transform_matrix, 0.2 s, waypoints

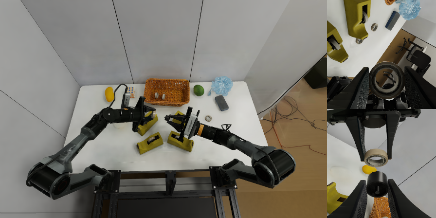R 210 -35 279, 42 91 -3, 66 -28 70, 23. L 244 53 280, 36 -73 -58, 60 -29 74, 40. Camera -154 -1 974, 52 0 -86, -4 -100 -2
right matrix: -0.628 0.655 0.419 0.210 0.312 -0.281 0.907 -0.035 0.713 0.701 -0.028 0.279; gripper: 0.023
left matrix: 0.713 0.604 0.357 0.244 0.616 -0.295 -0.730 0.053 -0.336 0.741 -0.582 0.280; gripper: 0.040

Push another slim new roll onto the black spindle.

right matrix: -0.643 0.650 0.404 0.211 0.301 -0.271 0.914 -0.031 0.704 0.710 -0.021 0.280; gripper: 0.000
left matrix: 0.711 0.657 0.252 0.226 0.546 -0.289 -0.786 0.023 -0.444 0.696 -0.564 0.289; gripper: 0.033
